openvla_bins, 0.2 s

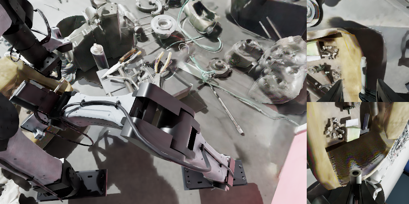R -352 -6 584, -61 -17 78, -61 -53 -59, 8. L -327 -93 565, -1 42 91, 85 48 -21, 38. Camera 728, 3 -42 -91

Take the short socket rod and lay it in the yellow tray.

128 128 128 128 128 128 0 128 128 128 128 128 128 98
